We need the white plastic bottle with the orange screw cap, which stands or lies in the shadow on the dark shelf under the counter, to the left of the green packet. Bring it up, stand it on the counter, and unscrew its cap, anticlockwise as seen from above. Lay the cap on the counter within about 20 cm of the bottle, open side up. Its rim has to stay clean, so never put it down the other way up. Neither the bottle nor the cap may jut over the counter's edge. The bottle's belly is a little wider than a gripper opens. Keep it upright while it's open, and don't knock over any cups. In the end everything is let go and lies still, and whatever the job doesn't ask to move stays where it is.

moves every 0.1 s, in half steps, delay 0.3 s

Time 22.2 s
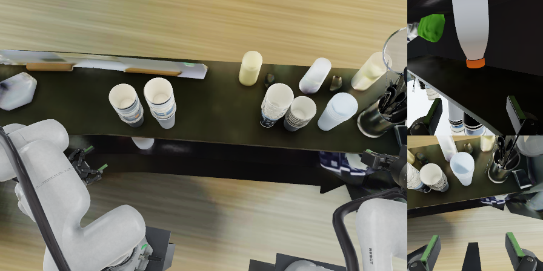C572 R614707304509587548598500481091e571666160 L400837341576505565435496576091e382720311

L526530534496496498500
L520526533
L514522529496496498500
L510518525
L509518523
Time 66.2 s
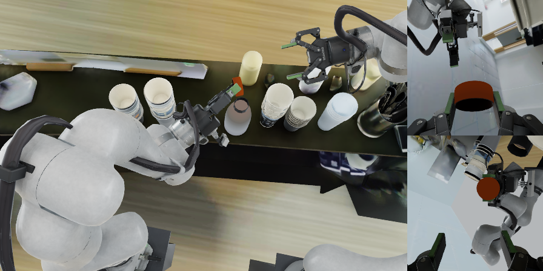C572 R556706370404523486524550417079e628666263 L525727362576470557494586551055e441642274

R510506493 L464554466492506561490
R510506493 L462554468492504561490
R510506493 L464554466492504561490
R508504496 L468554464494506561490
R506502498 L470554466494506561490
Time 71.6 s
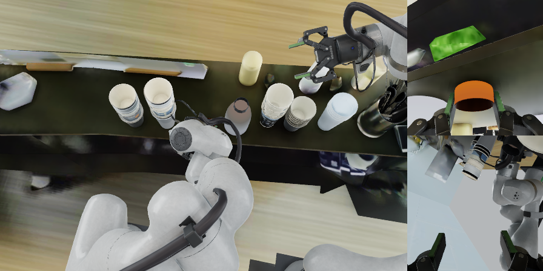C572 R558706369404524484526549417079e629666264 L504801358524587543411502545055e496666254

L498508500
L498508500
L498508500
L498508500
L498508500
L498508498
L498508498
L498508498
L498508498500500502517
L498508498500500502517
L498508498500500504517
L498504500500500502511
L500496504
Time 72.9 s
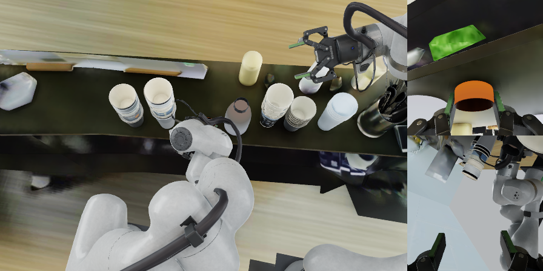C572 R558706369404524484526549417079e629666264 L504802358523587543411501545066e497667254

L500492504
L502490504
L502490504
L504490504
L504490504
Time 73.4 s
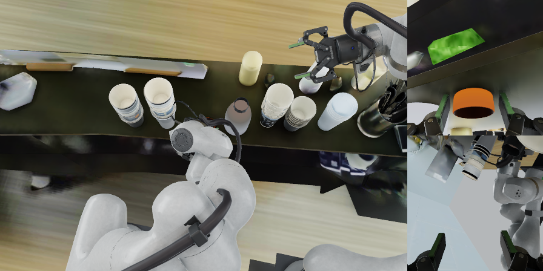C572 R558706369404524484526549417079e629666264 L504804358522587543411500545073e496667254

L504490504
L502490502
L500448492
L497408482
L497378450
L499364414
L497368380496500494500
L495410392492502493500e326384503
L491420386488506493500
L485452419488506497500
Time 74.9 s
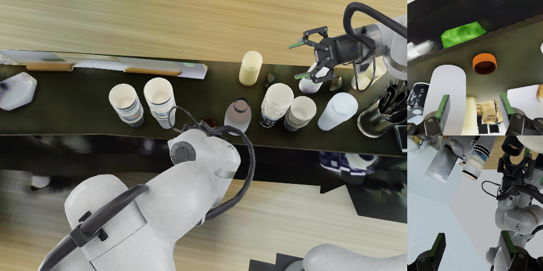C572 R558706369404524484526549417079e629666264 L505776343522586546409500542073e466644252

L487504483496506504500
L487504483496506504500
L487502485496504502500
L487502485496504502500
L487502485496504502500
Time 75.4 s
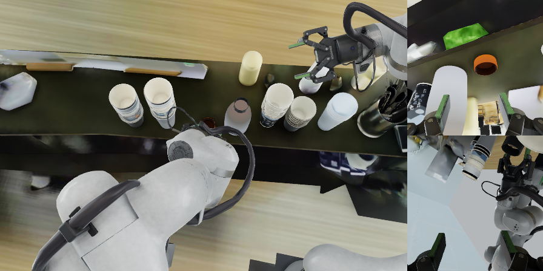C572 R558706369404524484526549417079e629666264 L505776343522586546410501543073e463643253

L487502485496504502500
L485502487496504504500
L489502487498506502500
L493502490e484494505
L496500492
L498502494
L500500494
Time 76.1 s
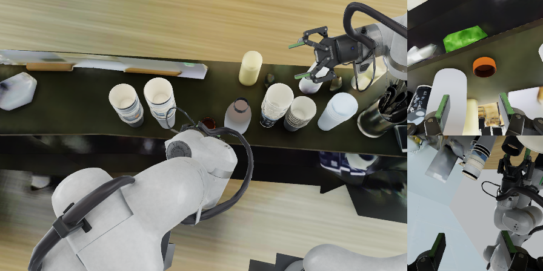C572 R558706369404524484526549417079e629666264 L503776342522587545410500544073e462643254

L502500496
L502500496
L502500496
L502500496
L502500496
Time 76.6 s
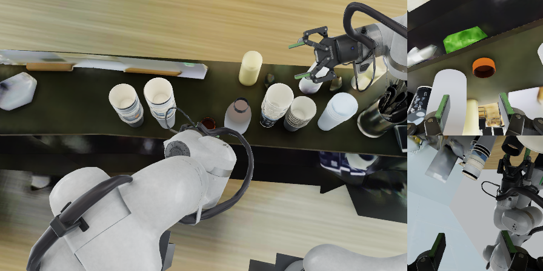C572 R558706369404524484526549417079e629666264 L503776341522587544410500545073e461642255

hold
hold
hold
hold
hold
hold
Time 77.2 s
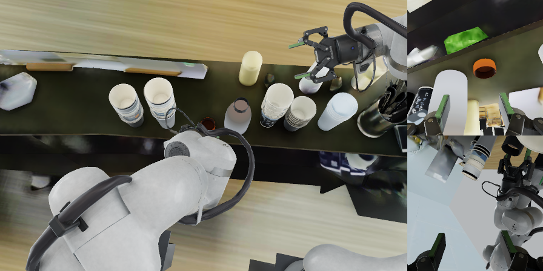C572 R558706369404524484526549417079e629666263 L503776341523587544411500545073e461642255

hold
hold
hold
hold
hold
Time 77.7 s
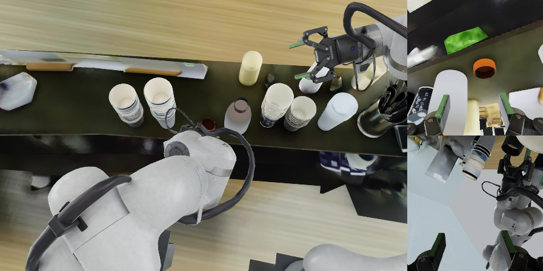C572 R558706369404524484526549417079e629666263 L503776341523587544411500545073e460642255

hold
hold
hold
hold
hold
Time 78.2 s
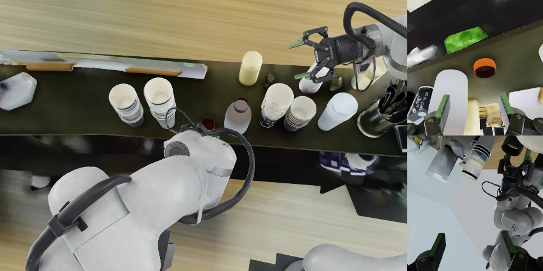C572 R558706369404524484526549417079e629666263 L503776341523587544411500545073e460642255

done
